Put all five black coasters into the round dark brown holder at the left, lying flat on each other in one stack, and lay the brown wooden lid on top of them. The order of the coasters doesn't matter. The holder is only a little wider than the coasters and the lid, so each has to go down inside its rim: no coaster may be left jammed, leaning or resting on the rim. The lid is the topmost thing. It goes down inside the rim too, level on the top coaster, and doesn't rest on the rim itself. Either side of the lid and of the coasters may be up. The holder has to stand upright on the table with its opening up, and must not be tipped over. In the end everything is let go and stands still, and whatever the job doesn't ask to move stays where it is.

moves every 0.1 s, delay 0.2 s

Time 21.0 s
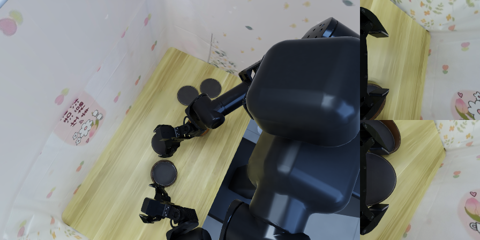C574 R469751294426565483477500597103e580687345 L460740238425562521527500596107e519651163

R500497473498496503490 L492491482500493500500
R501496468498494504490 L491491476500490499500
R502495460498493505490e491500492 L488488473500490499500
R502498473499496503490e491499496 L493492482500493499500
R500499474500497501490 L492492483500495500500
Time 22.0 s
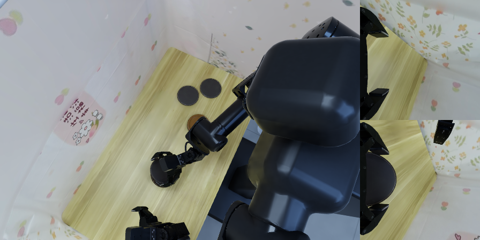C574 R470748263423557470464500593103e574688334 L450731214423564499499500600107e511637160

R502518500
R502512498e494498500
R503508498e494498502
R502506500
R502507502
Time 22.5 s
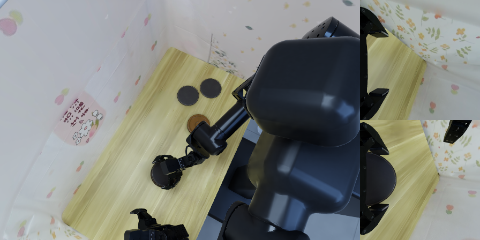C574 R470754261423557470464501593103e573688331 L450731213423564499498500600107e510636159

R503507501
R503507501
R504508500
R503505499
R502502498
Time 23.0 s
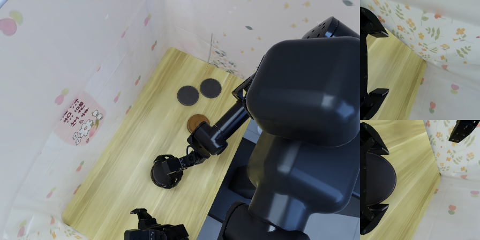C574 R471757262423556470464500593103e573687331 L450731213423564499498500600107e510636159

Re495498503
Re495498503
hold
hold
hold
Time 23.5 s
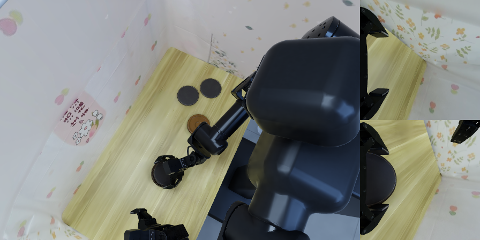C574 R472758262423556470464500593103e572687331 L450731213423564499498500600107e510636159

hold
hold
hold
hold
R500500501500500500514
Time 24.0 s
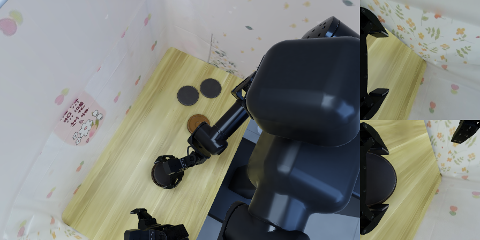C574 R472758262423557470464501593103e572687331 L450731213423564499498500600107e510636159

R500500501500500500505
hold
hold
hold
hold
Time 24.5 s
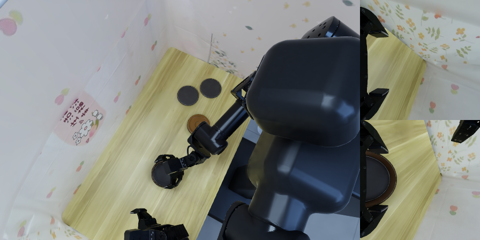C574 R472758262423557470464500593106e572687332 L450731213423564499498500600107e510636159

hold
R502496509
R504492519
R506495531501504498500
R506497536502507497500
R508499536502507496500
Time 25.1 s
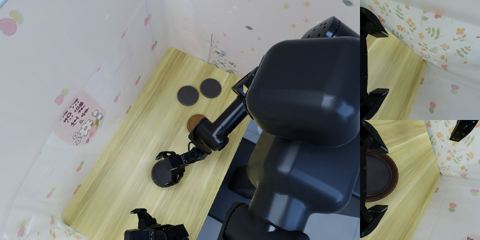C574 R473756267423557471465501594106e574687336 L450731213423564499498500600107e510636159

R505500521501504497500
R505500522500504497500
R507501529500506496500
R508503538502507496500
R505501521501504498500
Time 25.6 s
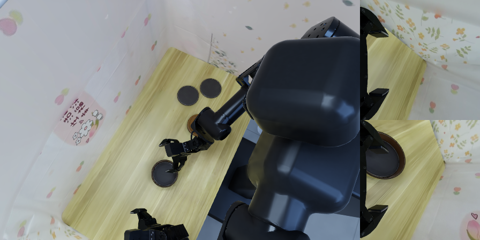C574 R476756282424562479474501597106e579687345 L450731213423564499498500600107e510636159

R505502521500504497500
R508503529500506496500
R508503539501508496500
R506502522501505497500
R505502522501504497500
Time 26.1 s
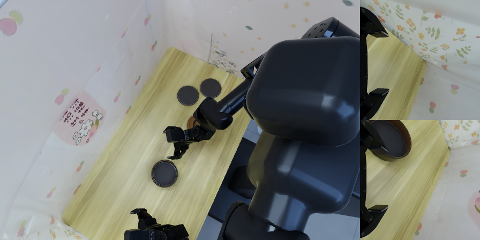C574 R479757297427567488484500599106e584685351 L450731213423564499498500600107e510636159

R508503528500505496500
R508505539501507495500
R505503523500505497500
R505502522500505498500
R508504528500506496500
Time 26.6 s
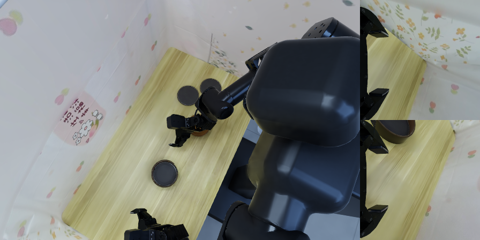C574 R482758311430572496494500600106e588684357 L450731213423564499498500600107e510636159

R509505538501507495500
R505502523500504497500
R506503522500504497500
R508505528499506496500
R509506538500508496500e510498505
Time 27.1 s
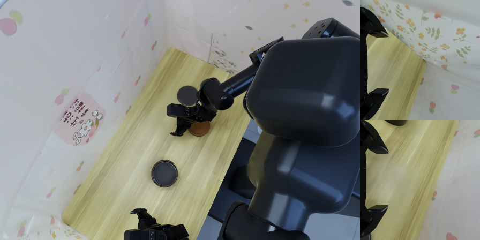C574 R485759324434575502503500600106e591682361 L450731213423564499498500600107e510636159

R506504524501505497500e507500501
R507505522500504497492
R508505529499506496492
R510506538500507495494
R506504523500504497500
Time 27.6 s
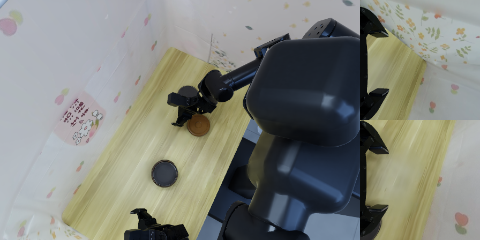C574 R488761337439579507513501599103e594681363 L450731213423564499498500600107e510636159

R506505523500504497505
R508507529499506496505
R508507537500507496500
R505504524500505497500
R504505518500503498500
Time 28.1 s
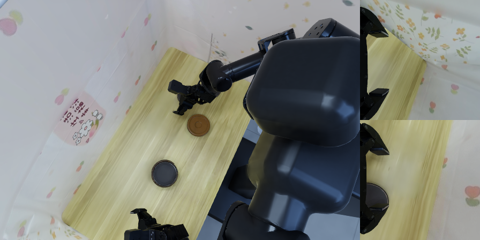C574 R492764352446583512522500597103e595679366 L450731213423564499498500600107e510636159

R504506517
R505506519500502498500
R504504516e502501498
R502503512e502502497
R503504508500502499500
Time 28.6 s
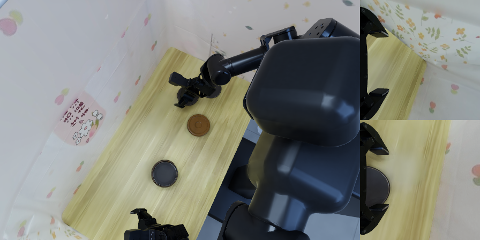C574 R494766361449585514527500596103e595677368 L450731213423564499498500600107e510636159

R504504506
R503504506
R503504507499501499500
R503504508
R501502506
